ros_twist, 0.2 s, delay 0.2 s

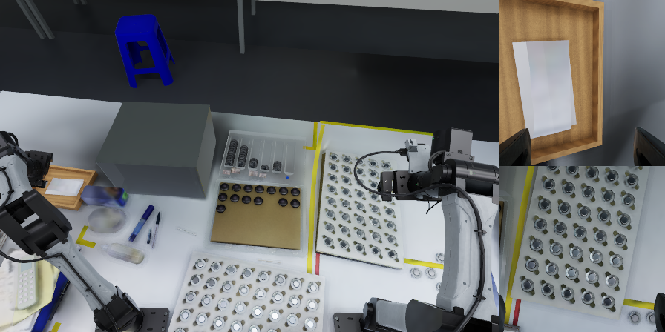R 279 -374 305, 45 2 -89, 2 -100 -1, 98. L 430 702 139, 45 23 -86, 89 -12 44, 68. Camera -102 -20 943, 57 3 -82, 3 -100 -2

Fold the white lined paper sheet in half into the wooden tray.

right_twist: {linear: {x: 0.000, y: 0.000, z: 0.000}, angular: {x: 0.00, y: 0.00, z: 0.00}}
right_gripper: {position: 0.098}
left_twist: {linear: {x: 0.000, y: 0.000, z: 0.003}, angular: {x: 0.00, y: 0.00, z: 0.00}}
left_gripper: {position: 0.069}
